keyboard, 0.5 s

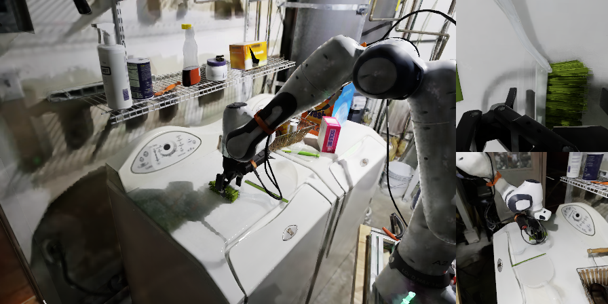R 38 652 843, 0 100 0, -65 0 -76, 85. Camera 673, 2 50 87, 100 -4 0

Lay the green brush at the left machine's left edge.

> d1 s1 x40
